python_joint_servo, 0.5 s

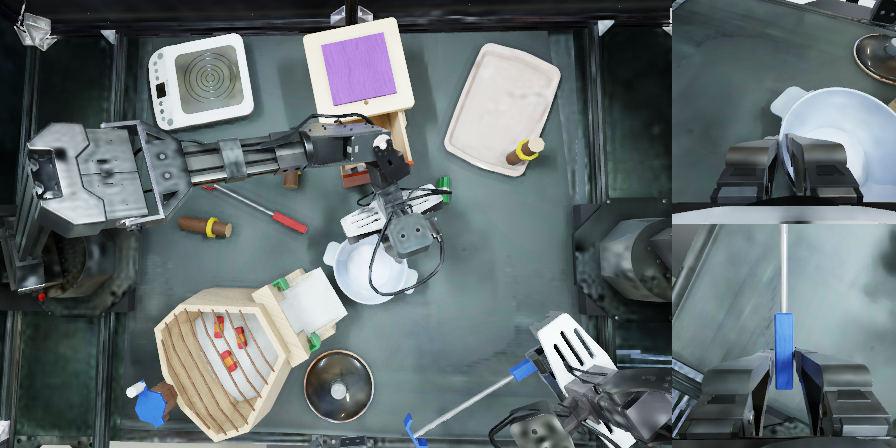R joints 32 -23 40 -1 61 2, -138 -249 151, -9 16 -98, 85 52 1, 14. L joints 18 44 -18 -52 69 106, 5 -81 47, -71 -26 -66, -37 93 3, 2. Camera -1 5 702, 9 3 -100, 0 -100 -3
right.servo_j([0.563, -0.400, 0.699, -0.023, 1.073, 0.037])
right.gripper.move(0.014)
left.servo_j([0.306, 0.763, -0.307, -0.913, 1.211, 1.847])
left.gripper.move(0.002)

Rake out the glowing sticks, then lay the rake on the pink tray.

right.gripper.move(0.000)
left.servo_j([0.288, 0.678, -0.133, -0.932, 1.159, 1.915])
left.gripper.move(0.000)
